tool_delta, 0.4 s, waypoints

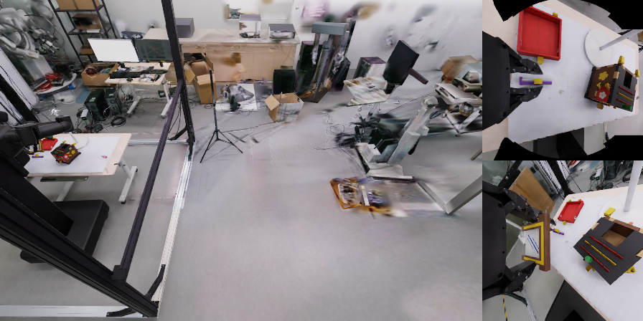R -1862 1480 1490, -56 82 12, 35 36 -86, 98. L -2047 1645 1595, 49 87 7, 9 3 -100, 33. Camera 1713, 0 74 67, 100 0 0

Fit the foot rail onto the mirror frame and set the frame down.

R503498500501501501459 L485502501497502499501
